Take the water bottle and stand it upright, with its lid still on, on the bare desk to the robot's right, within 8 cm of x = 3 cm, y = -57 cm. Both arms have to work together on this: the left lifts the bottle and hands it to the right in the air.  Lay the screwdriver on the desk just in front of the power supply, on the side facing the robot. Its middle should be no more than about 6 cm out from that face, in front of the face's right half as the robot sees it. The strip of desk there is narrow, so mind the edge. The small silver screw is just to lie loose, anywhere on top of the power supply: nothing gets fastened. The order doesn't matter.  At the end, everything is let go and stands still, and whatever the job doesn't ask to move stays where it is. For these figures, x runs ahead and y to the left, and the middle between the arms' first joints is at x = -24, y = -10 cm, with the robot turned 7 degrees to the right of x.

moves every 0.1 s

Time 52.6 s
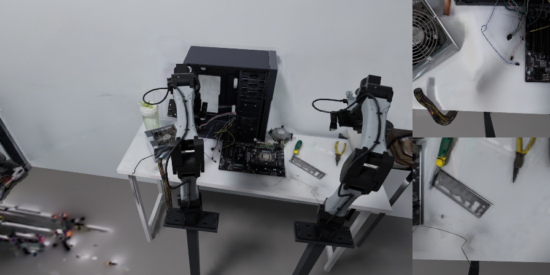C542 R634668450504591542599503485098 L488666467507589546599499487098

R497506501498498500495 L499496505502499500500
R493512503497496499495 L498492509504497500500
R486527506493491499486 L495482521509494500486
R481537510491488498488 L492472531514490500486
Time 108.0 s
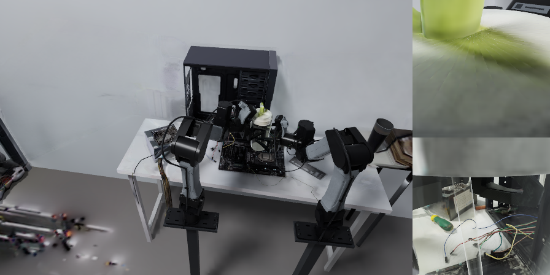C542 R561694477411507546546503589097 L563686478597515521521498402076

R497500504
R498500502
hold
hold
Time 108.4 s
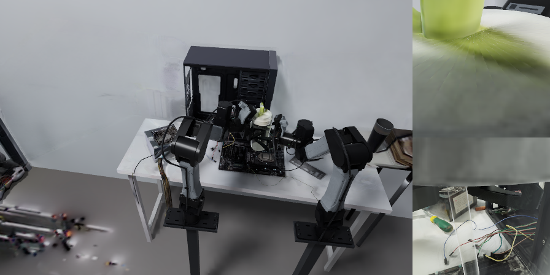C542 R560694477411507546546503589097 L563686478597515521521498402076

hold
R500500500500500500493
R500501500500500499493
R500501500500500499486
R500501500501500500486
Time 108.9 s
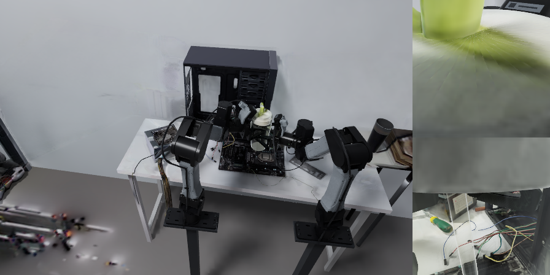C542 R560694478411507546546503589083 L563686478597515521521498402076

R500501500500500500486
R500501499500500500486
R500501499500500499486
R500501499500500499486
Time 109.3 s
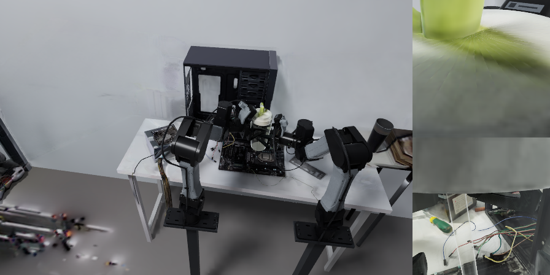C542 R560694478411506546546503589073 L563686478597515521521498402076

R500501499500500500493
R500501499500500500493
R500501499500500500493
hold
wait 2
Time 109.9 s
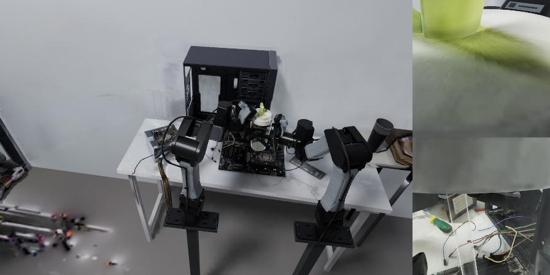C542 R560694478411506546546503589073 L563686478597515521521498402076

L499500500500500500523
L499500500500500500523
L500501500499500501514
L500505501
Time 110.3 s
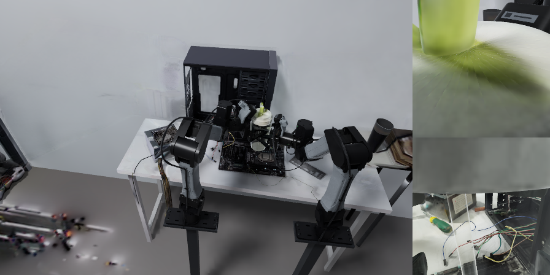C542 R560694478411506546546503589073 L563684477597514521521499402097

L500506501
L500505501
L496503500
L492502499
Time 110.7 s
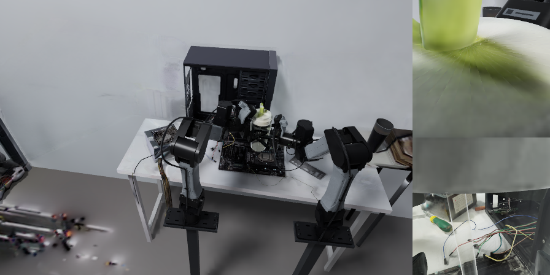C542 R560695478411507546546503589073 L562685477597515521521498402097

R505499498 L482499497
R509499497 L474496494
R519499494501501500490 L464495490
R530496493501502500490 L459499485
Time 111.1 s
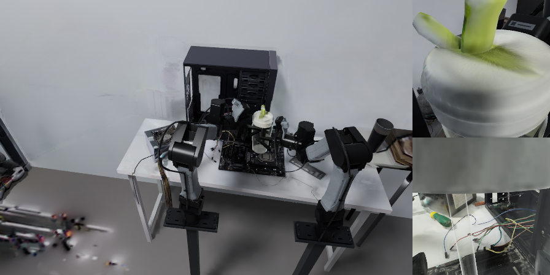C542 R564698477412509547548506588073 L554682477596516523524497403097

R544493490503505500490 L461502484500503500500
R552487487505507500490 L466502483501504499500
R561487486505511500490 L476503485501505499500
R564489487505514500490 L482505486501505499500
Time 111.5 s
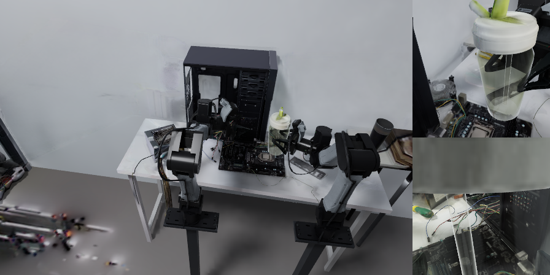C542 R583698475420508559560506580073 L543680475596515523524498403097

R566493489504516499490 L490506489500504500500
R567494490504517499490 L495506491500503500500
R568494491504518499490 L498506493
R568495490504519499490 L498506494
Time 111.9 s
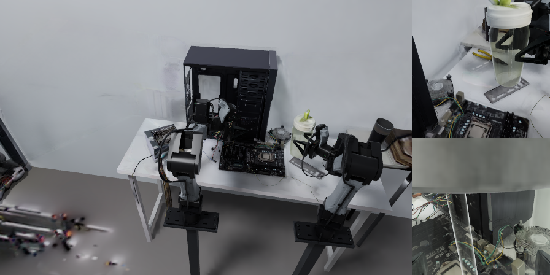C542 R605699473434508575575506565073 L542680474596515522522498402097

R567496489504518498490 L498506494
R566498489504517498490 L498506495
R566500488503516498490 L498506496
R565507487501515499490 L498504497
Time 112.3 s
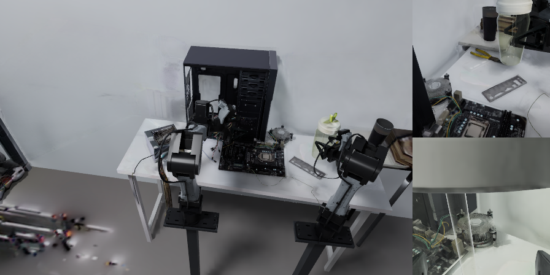C542 R632700469457507590590505542073 L541682473597515520521498402097

R566510487501514499490 L499502498
R567508488502512498490
R564507490503510497490
R560508491503509496490
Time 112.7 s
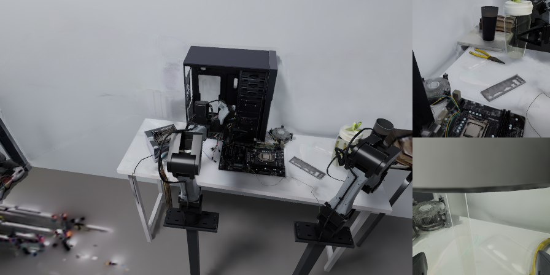C542 R654707465475508596597506525073 L541682472597515520521498402097

R549512493503507497490
R541516494503505497490
R529517497502502498490
R521517498
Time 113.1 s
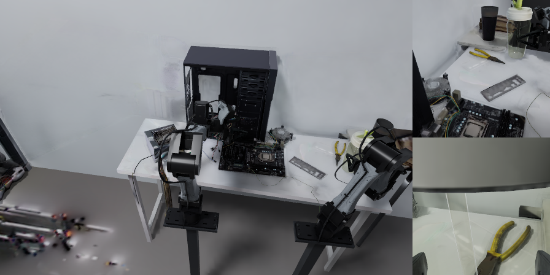C542 R666714463482507598598505517073 L541682472597515520521498402097

R514510499
R510505500502498497490
R507499500502498497490
R506496500502499497490
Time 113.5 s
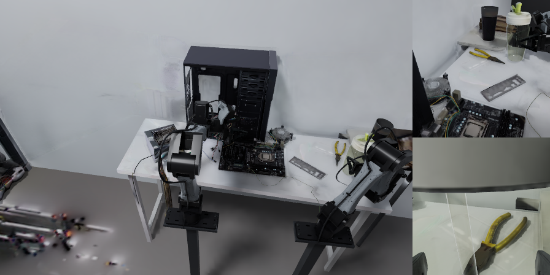C542 R668718463482507598598506517073 L541682472597515520521498402097

R505494499502499497490
R505494499502499497490
R505495499502499497490
R505495499502499497490
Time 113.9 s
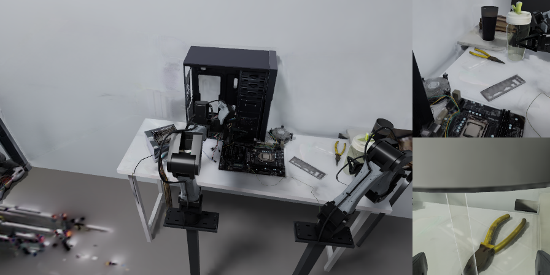C542 R669718463482507598598505517073 L541682472597515520521498402097

R504496500
R502497500
hold
hold
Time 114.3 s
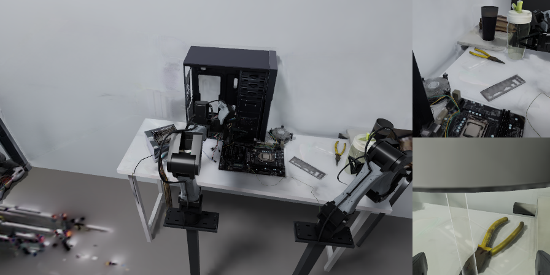C542 R670717463481506598598503518073 L541682472597515520521498402097

hold
R501503500
R501506500
R500507500
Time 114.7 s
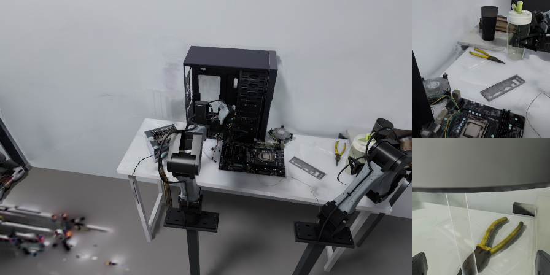C542 R670718463481506598598502519073 L541682472597515520521498402097

R500508500
R500508500
R500507500
R500508500
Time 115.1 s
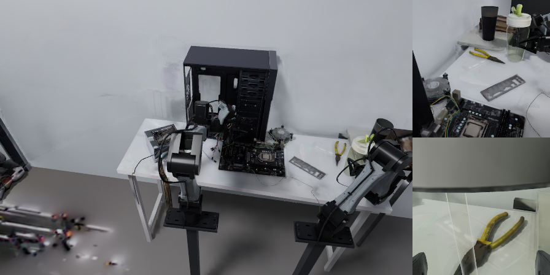C542 R670720463481506598598503519073 L541682472597515520521498402097

R500507500
R500508500
R500508500
R500510500
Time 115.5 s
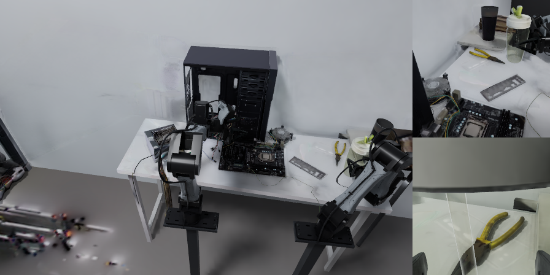C542 R670721463481505598598501519073 L541682472597515520521498402097

R500511500498501503490
R500500500500500500490
hold
hold
hold
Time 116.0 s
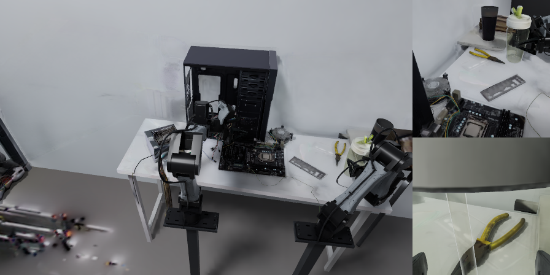C542 R670721463480504598598499521073 L541682472597515520521498402097

R500501500500500500526
R500501500500500500526
R500501500500500500516
hold
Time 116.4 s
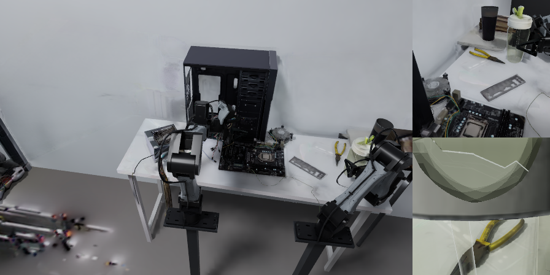C542 R670721463480504598598498521097 L541682472597515520521498402097

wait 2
R500501496499501501500
R501500493
R502498484498503502500
R501495477497504503500
R502486468497507502500
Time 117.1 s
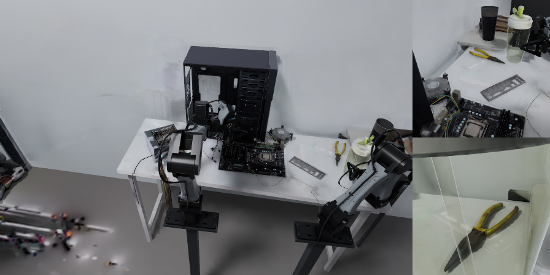C542 R672722458484507599599505515097 L541682472597515520521498402097

R503477464497509499500
R502475464498511497500
R501475467499511494500
R499482475499509496500
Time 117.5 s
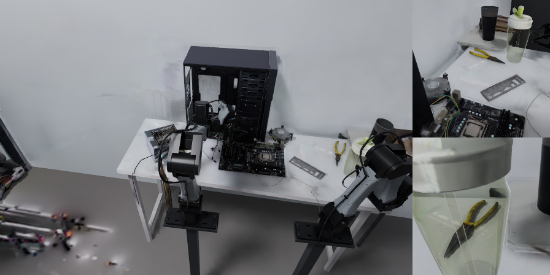C542 R674715446497510599600505502097 L541682472597515520521498402097

R499487482498507497500
R497493490499504498500
R497496495499502497500
R496500498
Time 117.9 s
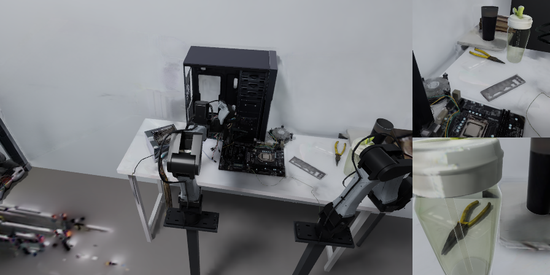C542 R675713443501511599600504498097 L541682472597515520521498402097

R497499498
R497499498
R497498499
R497499499
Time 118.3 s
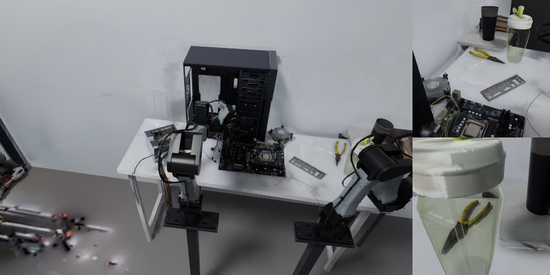C542 R674712443502511599600502498097 L541682472597515520521498402097

hold
hold
hold
hold
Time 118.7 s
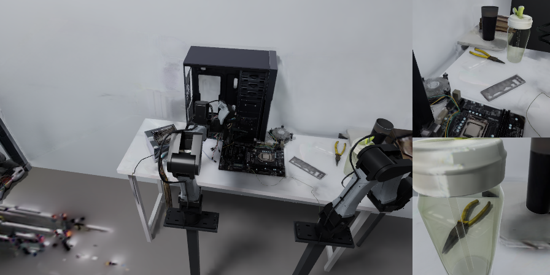C542 R674712442502511599600503497097 L541682472597515520521498402097

hold
hold
hold
hold
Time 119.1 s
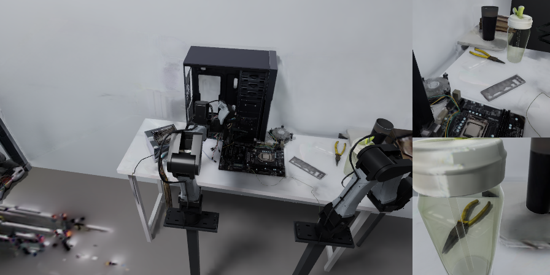C542 R674712442502511599600503497097 L541682472597515520521498402097

hold
hold
hold
hold
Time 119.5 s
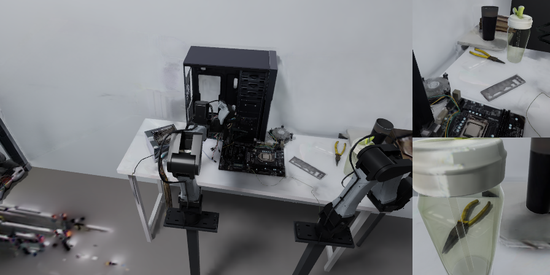C542 R674712442502511599600503497097 L541682472597515520521498402097

hold
hold
hold
hold
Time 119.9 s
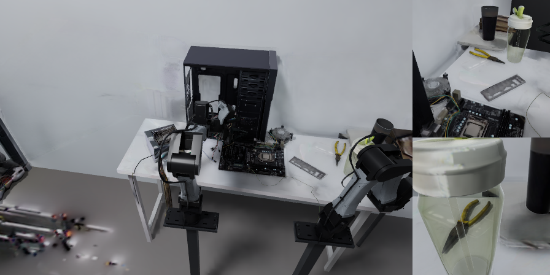C542 R674712442502511599600503497097 L541682472597515520521498402097

done
